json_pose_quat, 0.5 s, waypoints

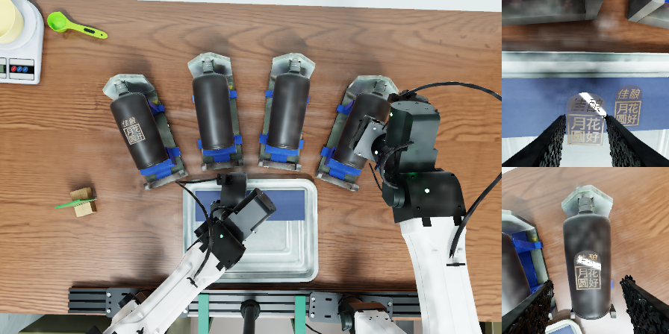R 410 -243 198, 49 -12 -86, -32 -95 -5, 58. L 241 31 48, 24 -7 -97, 3 -100 8, 35. Camera 301 6 851, 4 0 -100, 3 -100 0
{"right": {"position": [0.410, -0.243, 0.198], "rotation": [0.016, 0.951, -0.164, 0.260], "gripper": 0.058}, "left": {"position": [0.241, 0.031, 0.048], "rotation": [0.036, 0.992, 0.018, 0.119], "gripper": 0.035}}

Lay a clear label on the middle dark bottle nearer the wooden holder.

{"right": {"rotation": [0.017, 0.951, -0.164, 0.260], "gripper": 0.059}, "left": {"position": [0.244, 0.029, 0.052], "rotation": [0.041, 0.991, 0.019, 0.123], "gripper": 0.032}}
